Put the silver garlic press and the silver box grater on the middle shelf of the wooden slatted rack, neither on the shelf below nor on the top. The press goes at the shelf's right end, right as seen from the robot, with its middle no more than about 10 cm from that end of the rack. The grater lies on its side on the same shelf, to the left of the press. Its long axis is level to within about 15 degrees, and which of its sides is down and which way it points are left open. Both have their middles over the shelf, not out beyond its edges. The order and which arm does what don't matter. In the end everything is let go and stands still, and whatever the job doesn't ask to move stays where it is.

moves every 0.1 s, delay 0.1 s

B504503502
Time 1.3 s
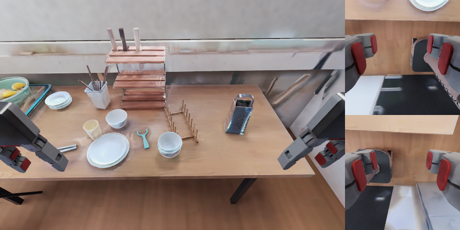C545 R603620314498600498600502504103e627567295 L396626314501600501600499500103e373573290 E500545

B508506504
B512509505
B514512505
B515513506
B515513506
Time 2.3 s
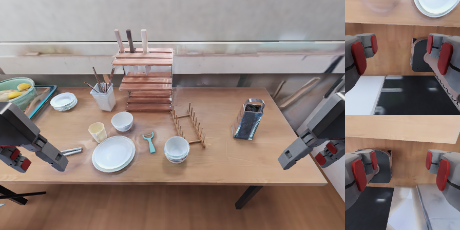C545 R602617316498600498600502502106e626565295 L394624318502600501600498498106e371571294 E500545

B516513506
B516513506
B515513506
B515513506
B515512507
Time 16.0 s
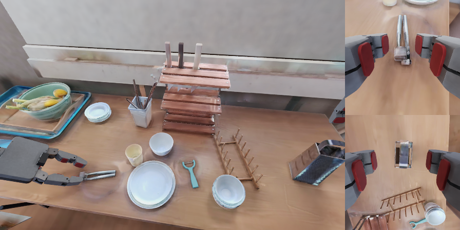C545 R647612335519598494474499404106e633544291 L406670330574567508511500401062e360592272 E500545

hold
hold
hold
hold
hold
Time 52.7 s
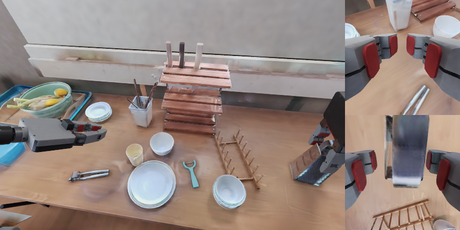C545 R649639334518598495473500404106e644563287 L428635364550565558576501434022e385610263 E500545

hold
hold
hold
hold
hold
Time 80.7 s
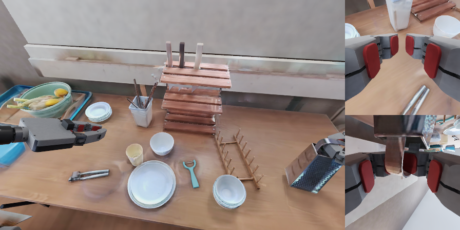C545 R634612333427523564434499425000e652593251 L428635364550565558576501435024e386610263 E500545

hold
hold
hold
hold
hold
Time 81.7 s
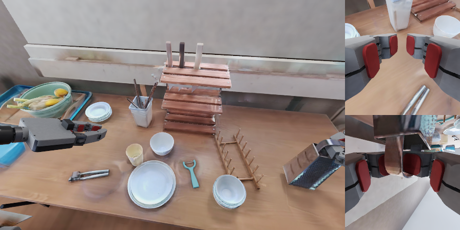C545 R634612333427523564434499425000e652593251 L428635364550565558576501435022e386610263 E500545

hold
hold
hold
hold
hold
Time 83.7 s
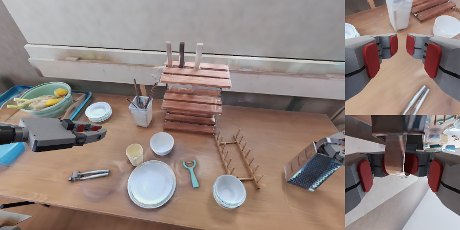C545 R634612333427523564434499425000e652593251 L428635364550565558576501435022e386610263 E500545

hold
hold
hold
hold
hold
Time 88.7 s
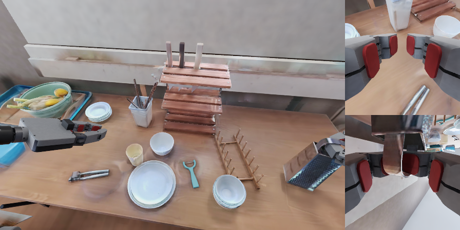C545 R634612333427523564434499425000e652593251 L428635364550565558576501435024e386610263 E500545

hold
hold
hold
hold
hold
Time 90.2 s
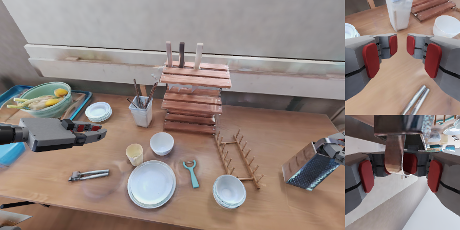C545 R634612333427523564434499425000e652593251 L428635364550565558576501435024e386610263 E500545

hold
hold
hold
hold
hold
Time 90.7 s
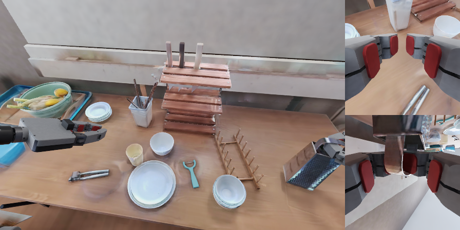C545 R634612333427523564434499425000e652593251 L428635364550565558576501435022e386610263 E500545

hold
hold
hold
hold
hold
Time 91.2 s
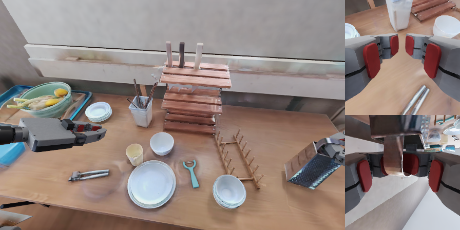C545 R634612333427523564434499425000e652593251 L428635364550565558576501435024e386610263 E500545

hold
hold
hold
hold
hold
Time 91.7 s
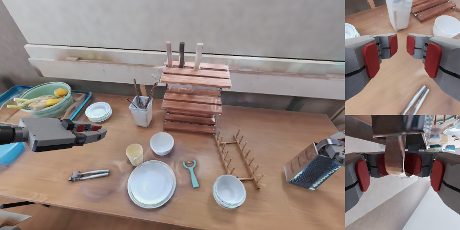C545 R634612333427523564434499425000e652593251 L428635364550565558576501435024e386610263 E500545

hold
hold
hold
hold
hold
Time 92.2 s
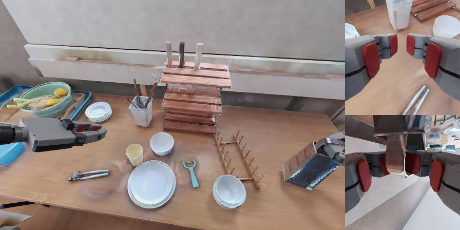C545 R634612333427523564434499425000e652593251 L428635364550565558576501435022e386610263 E500545

hold
hold
hold
hold
hold
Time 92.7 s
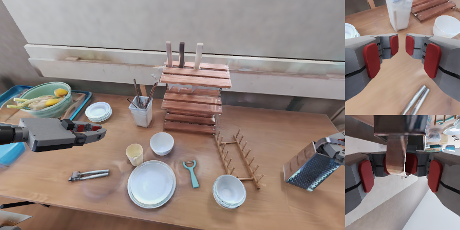C545 R634612333427523564434499425000e652593251 L428635364550565558576501435022e386610263 E500545

hold
hold
hold
hold
hold
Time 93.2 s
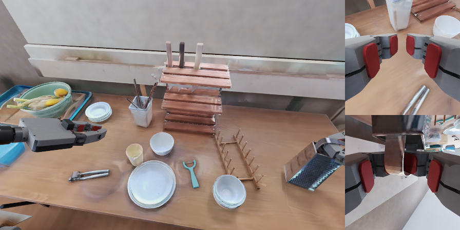C545 R634612333427523564434499425000e652593251 L428635364550565558576501435024e386610263 E500545

hold
hold
hold
hold
hold
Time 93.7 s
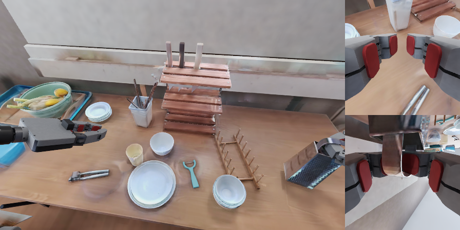C545 R634612333427523564434499425000e652593251 L428635364550565558576501435022e386610263 E500545

hold
hold
hold
hold
hold
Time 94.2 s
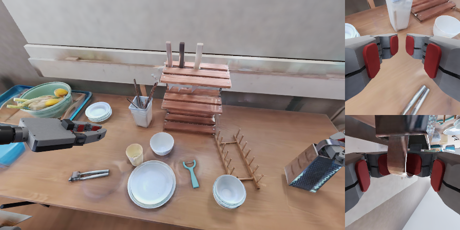C545 R634612333427523564434499425000e652593251 L428635364550565558576501435023e386610263 E500545

hold
hold
hold
hold
hold
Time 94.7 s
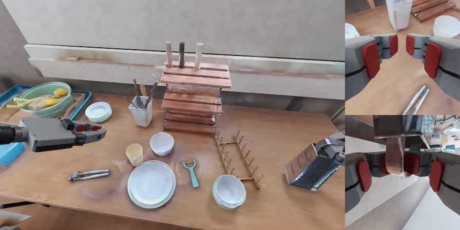C545 R634612333427523564434499425000e652593251 L428635364550565558576501435024e386610263 E500545

hold
hold
hold
hold
hold
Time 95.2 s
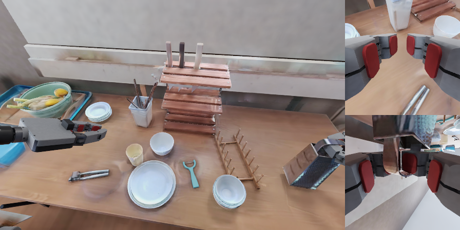C545 R634612333427523564434499425000e652593251 L428635364550565558576501435024e386610263 E500545

hold
hold
hold
hold
hold
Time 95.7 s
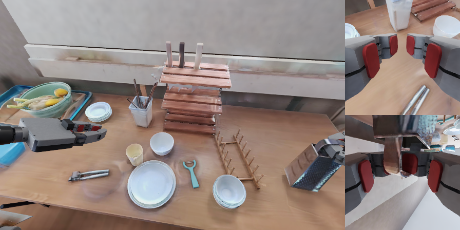C545 R634612333427523564434499425000e652593251 L428635364550565558576501435022e386610263 E500545

hold
R500501500
R500502500
R500502500
R500502500
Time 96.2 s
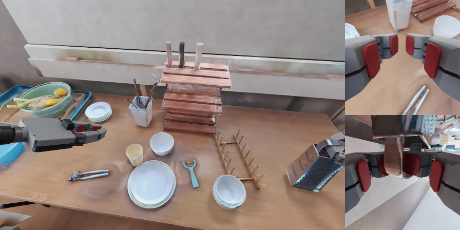C545 R634613333427523564434499425000e652593251 L428635364550565558576501435022e386610263 E500545

R500503500
R500503500
R499503499
R500503500
R500503500
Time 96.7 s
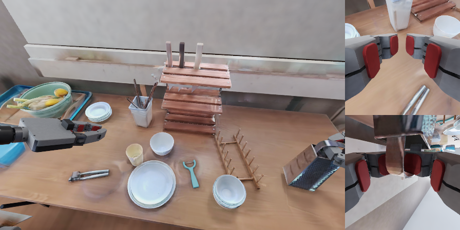C545 R634614333427523564434499425000e652594251 L428635364550565558576501435025e386610263 E500545

R500503500
hold
R500501500
R500502500
R500502500
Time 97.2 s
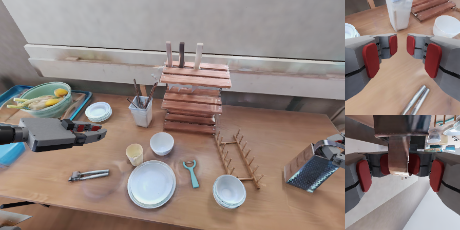C545 R634615333427523564434499425000e652594251 L428635364550565558576501435024e386610263 E500545

R500503500
R500503500
R500503500
R500502500
R500502499
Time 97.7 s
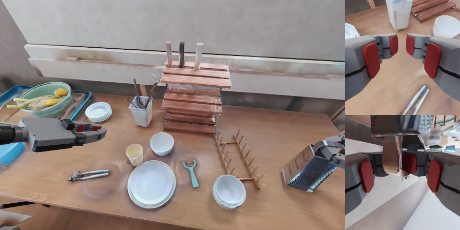C545 R634616333427523564434499425000e652594251 L428635364550565558576501435022e386610263 E500545

R500503500
R499503500
hold
R500502500
R500502500
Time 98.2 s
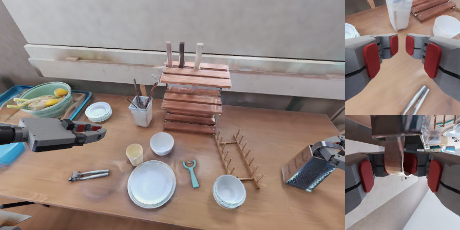C545 R634617333427523564434499425000e652594251 L428635364550565558576501435024e386610263 E500545

R500503500
R500503500
R500503500
R500502500
hold
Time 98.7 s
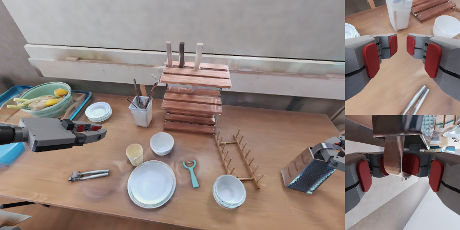C545 R634618333427523564434499425000e652594251 L428635364550565558576501435023e386610263 E500545

R500502500
R500503500
R500502499
R500502499
R500503500
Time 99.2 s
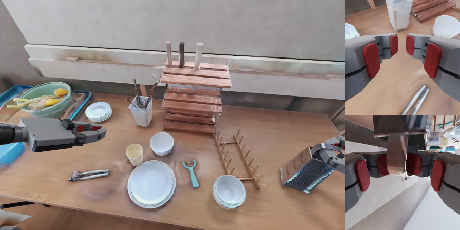C545 R634619333427523564434499425000e652594251 L428635364550565558576501435022e386610263 E500545

hold
R500502500
R500502500
R500502500
R500503500
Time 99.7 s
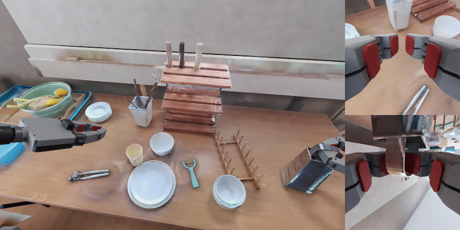C545 R634620333427523564434499425000e652594250 L428635364550565558576501435024e386610263 E500545

R500503500
hold
R500501500
R500502500
R500503500
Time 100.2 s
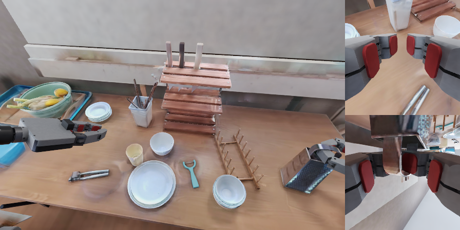C545 R634621333427523564434499425000e652594250 L428635364550565558576501435024e386610263 E500545

R500503500
hold
hold
hold
hold
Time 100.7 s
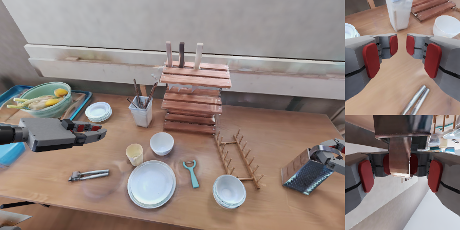C545 R634622333427523564434499425000e652594250 L428635364550565558576501435023e386610263 E500545

hold
hold
hold
hold
hold
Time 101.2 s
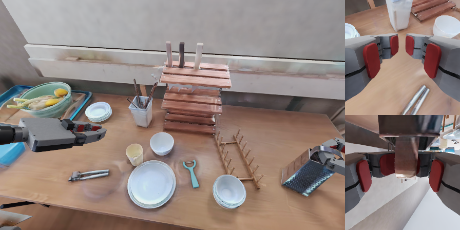C545 R634622333427523564434499425000e652594250 L428635364550565558576501435023e386610263 E500545

hold
hold
hold
hold
hold
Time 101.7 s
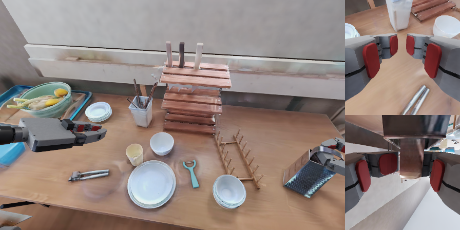C545 R634622333427523564434499425000e652594250 L428635364550565558576501435024e386610263 E500545

hold
hold
hold
hold
hold
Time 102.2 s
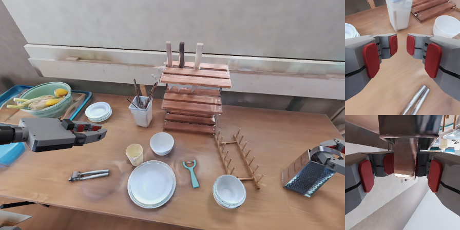C545 R634622333427523564434499425000e652594250 L428635364550565558576501435023e386610263 E500545

hold
hold
hold
hold
hold
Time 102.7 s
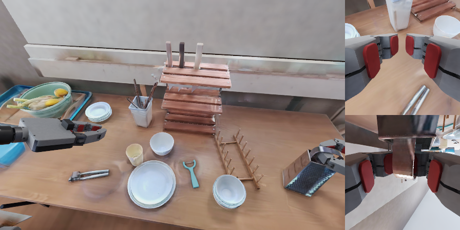C545 R634622333427523564434499425000e652594250 L428635364550565558576501435023e386610263 E500545

hold
hold
hold
hold
hold
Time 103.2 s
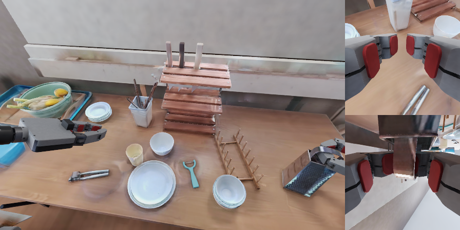C545 R634622333427523564434499425000e652594250 L428635364550565558576501435024e386610263 E500545

hold
hold
hold
hold
hold
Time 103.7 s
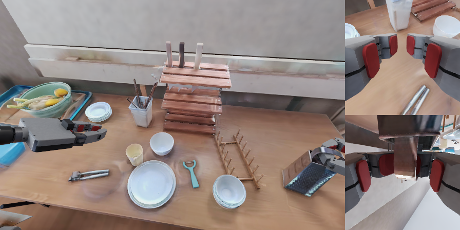C545 R634622333427523564434499425000e652594250 L428635364550565558576501435023e386610263 E500545

hold
hold
hold
hold
hold
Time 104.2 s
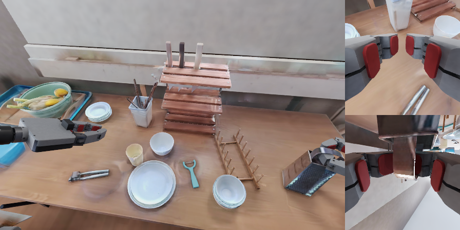C545 R634622333427523564434499425000e652594250 L428635364550565558576501435023e386610263 E500545

hold
hold
hold
hold
hold
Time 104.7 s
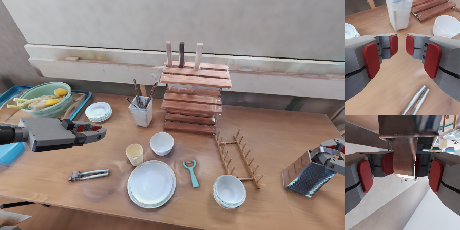C545 R634622333427523564434499425000e652594250 L428635364550565558576501435024e386610263 E500545

hold
hold
hold
hold
hold
